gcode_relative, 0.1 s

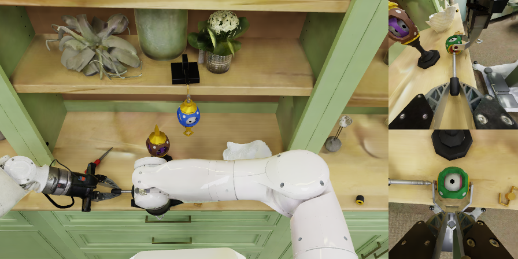R 420 77 30, 26 1 -97, 4 -100 1, 14. L 483 223 34, 16 -76 -62, -96 1 -26, 17. Camera 2 2 909, 65 -4 -76, -3 -100 2

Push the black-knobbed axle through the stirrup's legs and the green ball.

T1 G91 G1 X1.4 Y-0.4 Z-2.2 A0.0 B0.0 C0.0 S0.4
T2 G91 G1 X0.0 Y0.0 Z0.0 A0.0 B0.0 C0.0 S3.2
